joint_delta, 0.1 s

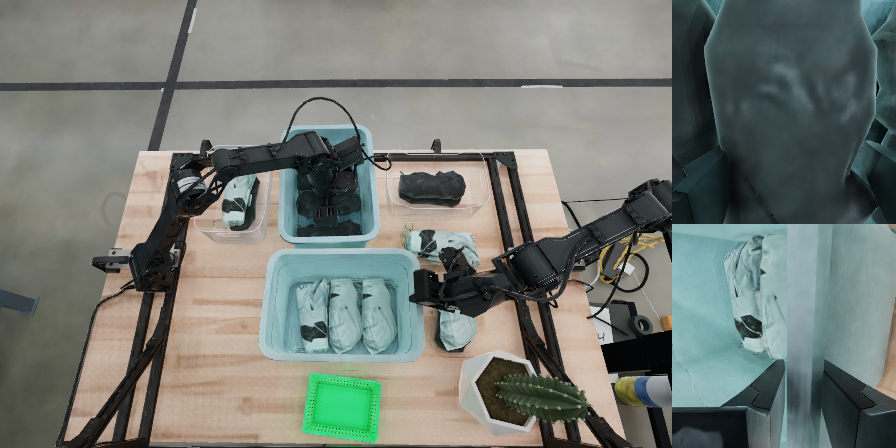R joints 25 70 51 -32 17 109, -88 -149 174, 3 68 -73, -2 -73 -68, 16. L joints 27 133 111 -63 3 23, 200 39 53, 0 -11 -99, -100 -4 0, 62. Camera -260 7 934, 41 1 -91, 0 -100 -1

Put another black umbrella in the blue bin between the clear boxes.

R500500500500500500484 L502504495508502502459
